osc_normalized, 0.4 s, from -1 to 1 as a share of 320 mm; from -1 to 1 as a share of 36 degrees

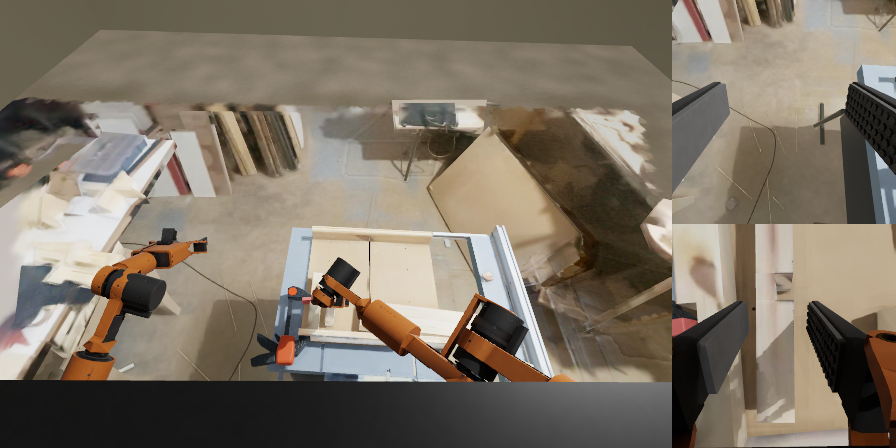R 483 7 58, 40 -5 -91, -13 -99 0, 40. L 549 388 278, 73 1 -68, 1 -100 0, 73. Base. Camera 57 0 987, 62 0 -79, 0 -100 0

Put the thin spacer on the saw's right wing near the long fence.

[0.000, 0.001, -0.024, 0.000, 0.000, 0.000, -0.14, 0.000, 0.000, 0.000, 0.000, 0.000, 0.000, -1.00, 0.000, 0.000, 0.000]
